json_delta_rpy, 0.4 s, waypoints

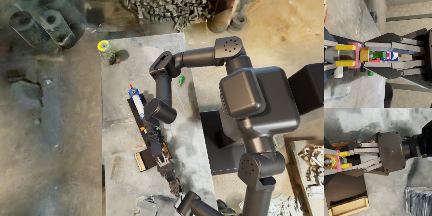R 371 81 159, -9 39 -92, 99 11 -5, 22. L 364 109 94, 29 -94 -19, -96 -29 -1, 26. Camera 364 209 1220, -4 -31 -95, -99 12 0

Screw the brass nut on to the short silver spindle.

{"right": {"position": {"x": 0.0, "y": 0.3, "z": -1.5}, "rotation": {"roll": -1.6, "pitch": 4.1, "yaw": -14.0}, "grip": 0.00}, "left": {"position": {"x": -0.8, "y": -2.1, "z": 0.4}, "rotation": {"roll": -0.3, "pitch": 0.0, "yaw": -0.1}, "grip": 0.00}}
